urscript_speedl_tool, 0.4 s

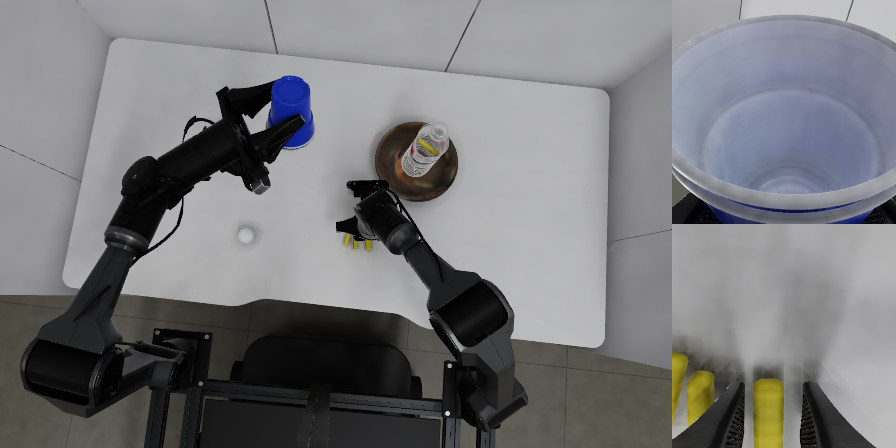R 76 1002 142, 2 100 -2, 100 -2 2, 22. L -67 584 254, 86 -23 45, -41 21 89, 55. Camera 1017, 0 99 16, 100 0 0

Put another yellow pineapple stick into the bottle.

speedl(in_tool([0.000, 0.000, -0.001, -0.01, -0.01, 0.02]), a=5) # right
rq_move(246) # right
speedl(in_tool([0.000, 0.000, 0.000, 0.00, 0.00, 0.00]), a=5) # left
rq_move(117) # left
